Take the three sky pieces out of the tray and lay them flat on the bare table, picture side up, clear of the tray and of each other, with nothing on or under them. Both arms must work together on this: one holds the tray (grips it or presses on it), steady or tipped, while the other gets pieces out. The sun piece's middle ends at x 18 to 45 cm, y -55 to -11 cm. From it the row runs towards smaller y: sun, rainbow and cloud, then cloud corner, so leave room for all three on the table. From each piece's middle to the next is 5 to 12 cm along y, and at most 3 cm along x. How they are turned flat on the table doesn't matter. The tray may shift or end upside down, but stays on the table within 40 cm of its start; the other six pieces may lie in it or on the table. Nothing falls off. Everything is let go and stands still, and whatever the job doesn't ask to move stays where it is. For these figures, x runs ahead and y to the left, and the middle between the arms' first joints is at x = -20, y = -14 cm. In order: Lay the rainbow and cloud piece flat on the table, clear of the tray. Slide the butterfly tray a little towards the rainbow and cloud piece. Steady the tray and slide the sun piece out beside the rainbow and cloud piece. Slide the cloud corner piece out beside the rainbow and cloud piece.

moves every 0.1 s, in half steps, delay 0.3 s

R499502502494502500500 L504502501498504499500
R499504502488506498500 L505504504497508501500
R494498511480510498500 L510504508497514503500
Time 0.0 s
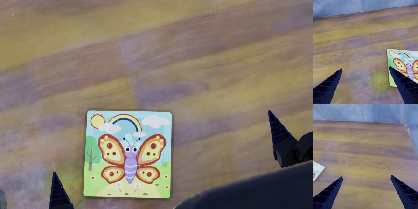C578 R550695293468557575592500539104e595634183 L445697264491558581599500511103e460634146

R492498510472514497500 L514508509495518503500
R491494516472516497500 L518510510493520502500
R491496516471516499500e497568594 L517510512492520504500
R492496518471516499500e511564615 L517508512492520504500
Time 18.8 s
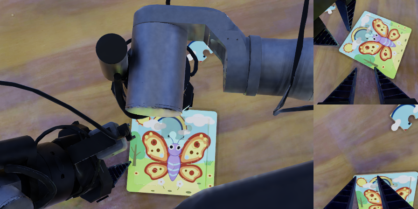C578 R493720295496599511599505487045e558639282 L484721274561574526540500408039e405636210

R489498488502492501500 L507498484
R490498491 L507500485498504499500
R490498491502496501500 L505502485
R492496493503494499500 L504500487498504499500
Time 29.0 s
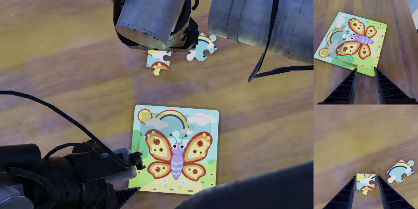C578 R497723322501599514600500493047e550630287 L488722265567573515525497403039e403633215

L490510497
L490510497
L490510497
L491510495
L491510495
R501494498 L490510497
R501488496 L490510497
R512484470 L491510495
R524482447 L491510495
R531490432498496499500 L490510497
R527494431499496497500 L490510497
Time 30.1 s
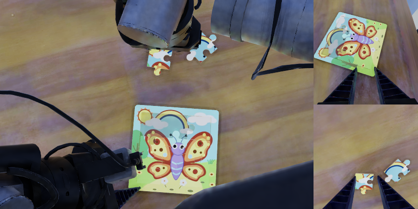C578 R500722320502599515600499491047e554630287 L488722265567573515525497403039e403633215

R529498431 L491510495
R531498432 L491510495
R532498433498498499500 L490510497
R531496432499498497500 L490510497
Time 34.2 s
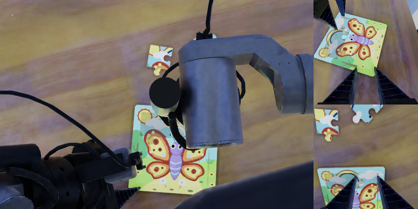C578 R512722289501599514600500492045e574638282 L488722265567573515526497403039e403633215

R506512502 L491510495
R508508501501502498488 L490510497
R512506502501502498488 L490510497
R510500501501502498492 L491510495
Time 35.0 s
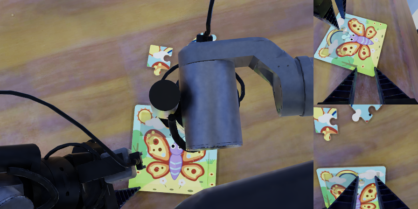C578 R512722289501599514600500491035e574638282 L488722265567573515526497403039e403633215

R501494504 L491510495
L491510495
L491510495
L490510497
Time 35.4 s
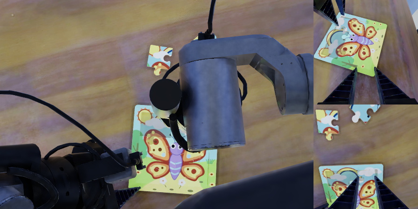C578 R512720289501599514600500491034e575638283 L488722265567573515526497403039e403633215

L490510497
L491510495
L491510495
L491510495
L491510495
L491510495
L491510495
L491510495
R500506500500498500512 L491510495
R497510501500498500512 L491510495
R499514502500498500507 L491510495
R499516502 L491510495
R502512501 L491510495
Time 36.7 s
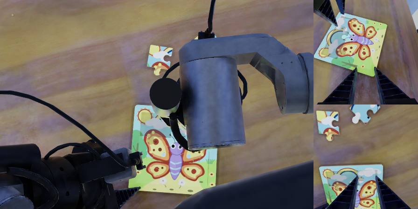C578 R512720289501599514600500492045e575637283 L488722265567573515526497403039e403633215

R503506499 L491510495
R503504499 L491510495
R503504499 L491510495
R503504499 L491510495
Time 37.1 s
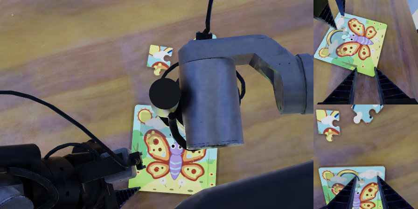C578 R512721289501599514600500492045e574638283 L488722265567573515526497403039e403633215

R503504499 L491510495
R502504501 L491510495
L491510495
L491510495
L491510495
L491510495
L491510495
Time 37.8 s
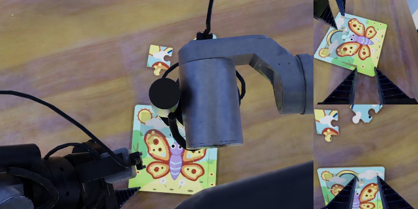C578 R512722289501599514600500492045e574638282 L488722265567573515526497403039e403633215

L491510495
R500506500 L491510495
R500510500 L491510495
R501508498 L491510495
R500506500 L491510495
R502504501 L491510495
R502504501 L491510495
R504504499500502500488 L491510495
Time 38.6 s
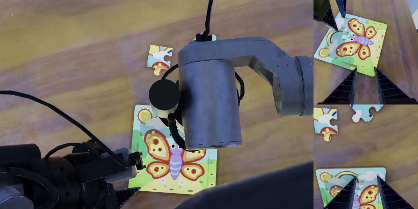C578 R512723289501599514600500492045e574638282 L488722265567573515526497403039e403633215

R506504500500502500488 L491510495
R505500497498502499492 L491510495
R505498497498500499495 L491510495
R505494497500500500495 L491510495
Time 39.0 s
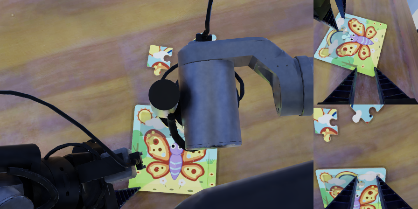C578 R512723290501599515600500492039e574638282 L488722265567573515526497403039e403633215

R503492499500500500495 L491510495
R501484498500500500505 L491510495
R498476499 L491510495
R496480499 L491510495
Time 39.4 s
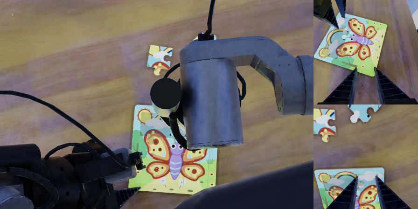C578 R513723289502599514600500492039e575638282 L488722265567573515526497403039e403633215

R497490501 L491510495
R497496501 L491510495
R497496501 L491510495
R498496499 L491510495
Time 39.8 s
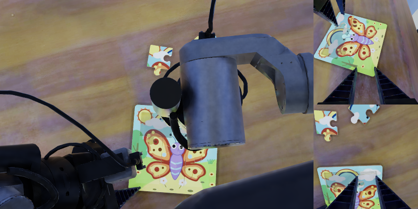C578 R513721289502599514600499492039e575637283 L488722265567573515526497403039e403633215

R498496499 L491510495
R497496501 L491510495
L491510495
L491510495
L491510495
L491510495
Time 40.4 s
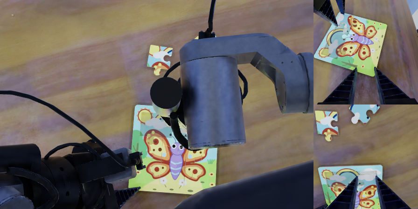C578 R513720289502599514600500492039e575637283 L488722265567573515526497403039e403633215

L491510495
L491510495
R508500513 L491510495
R514500528 L491510495
R524502550 L491510495
R534504564 L491510495
R535502562 L491510495
R531502559 L491510495
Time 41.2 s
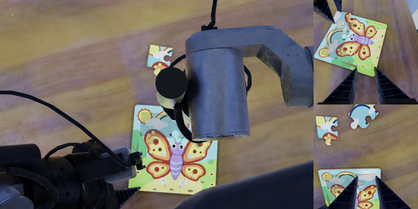C578 R515720294501599514600500493039e577635284 L488722265567573515526497403039e403633215

R534504564 L491510495
R536504564 L491510495
R536502564 L491510495
R535502566 L491510495
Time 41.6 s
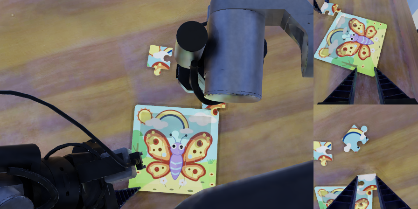C578 R521720306501599514600500493039e581632286 L488722265567573515526497403039e403633215

R535504566e504496501 L491510495
R533504559e500500500 L491510495
R529506547 L491510495
R525506540 L491510495
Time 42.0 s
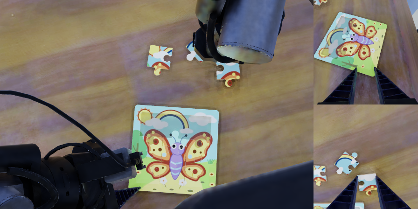C578 R528720319501599514600500493039e583629287 L488722265567573515526497403039e403633215

R520504536 L491510495
R517502526 L491510495
R512506521 L491510495
R511508518 L491510495
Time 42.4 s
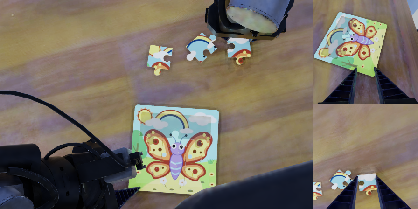C578 R532720327501599514600500493039e583629287 L488722265567573515526497403039e403633215

R508508513 L491510495
R507508511 L491510495
R505508510 L491510495
R506506508 L491510495
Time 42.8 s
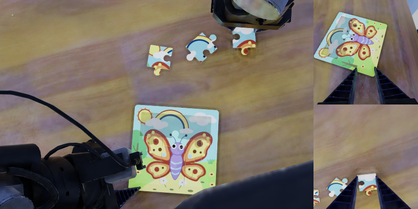C578 R534721330501599514600500492039e582628288 L488722265567573515526497403039e403633215

R503508505 L491510495
R501510503 L491510495
R502510501500502500514 L491510495
R502508501500500500508 L491510495
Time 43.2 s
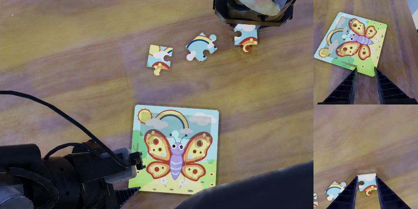C578 R535722332501599514600500492039e581629288 L488722265567573515526497403039e403633215

R504506499 L491510495
R504506499 L491510495
R504506499 L491510495
R504506499 L491510495
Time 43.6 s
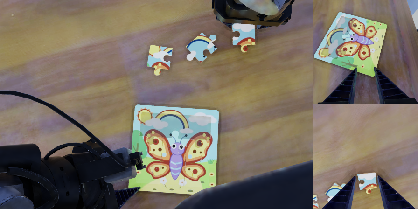C578 R534723332501599515600500492047e581629288 L488722265567573515526497403039e403633215

R503504499 L491510495
L491510495
L491510495
L491510495
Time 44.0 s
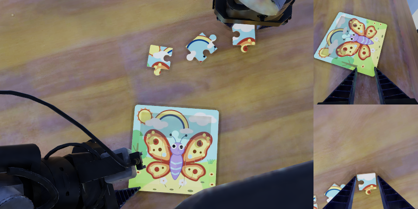C578 R535723332501599514600500492047e581629288 L488722265567573515526497403039e403633215

L491510495
L491510495
L491510495
L491510495
L491510495
R501492498 L494506498
R503486499 L500502500
R509468497 L498498499
R516454495 L496494499
R530448491 L487480494
R538448487 L480466491
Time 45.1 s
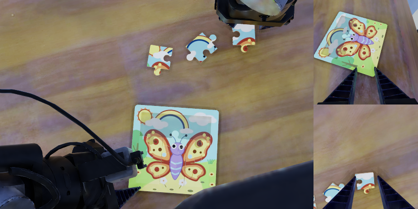C578 R537721331502599514600499492047e584627288 L488722265566574515526496403039e403632215

R528462490 L478464491
R510478495 L480472489
R502488494 L484480493e484470497
R503490497 L487484496e487474502
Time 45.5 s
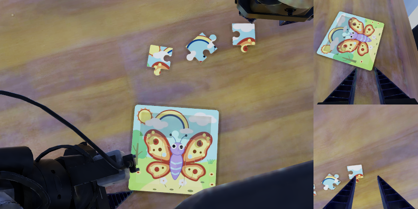C578 R544712330502599515600499492047e591623287 L483717263565574514526496403039e400628214

R501492496 L490486497
R501492496 L494488498
R499494497 L496490499
R498496499 L496490501
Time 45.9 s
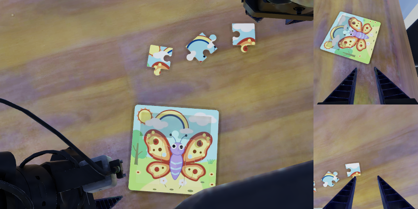C578 R545711330502599514600500492047e594622287 L480714261565574514526496403039e397623213

R498496499 L496490501
R498496499 L494490500
R498496499 L496490501
L499494502
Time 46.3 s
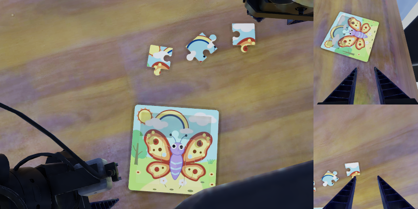C578 R545710329502599514600500492047e594622287 L479713260565574514525496403039e396621212

L501496503
L501498503
L501498504
L501498504
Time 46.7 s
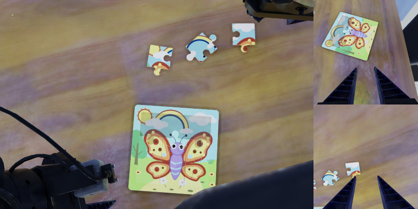C578 R545710329501599514600500492047e594622287 L478712260565574514525496403039e396620211

L501498504
L501498503
hold
hold
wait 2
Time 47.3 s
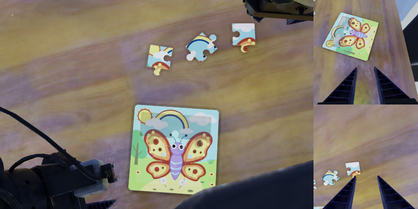C578 R545710329501599514600500492047e594622287 L478712260566574514526496403039e396620211

hold
hold
hold
hold
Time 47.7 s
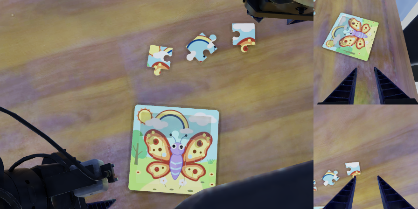C578 R545710329501599514600500492047e594622287 L478712260566574514526496403039e396620211

hold
hold
hold
hold
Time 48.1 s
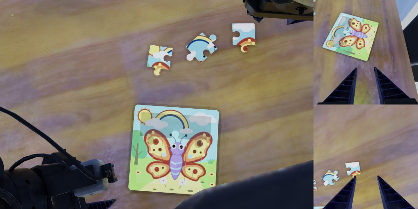C578 R545710329501599514600500492047e594622287 L478711260566574514526496403039e396620211

done
